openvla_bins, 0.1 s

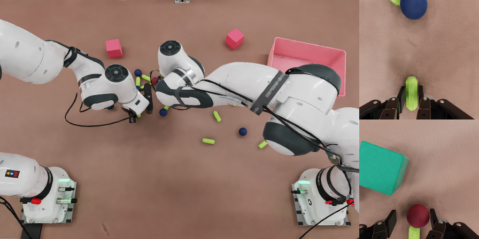R -32 -106 1126, 1 36 93, 89 43 -17, 57. L -198 -19 1097, 1 36 93, 14 92 -36, 24. Camera 1032, 0 -36 -93

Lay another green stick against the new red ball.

132 125 119 128 126 123 166 128 128 128 128 128 128 0
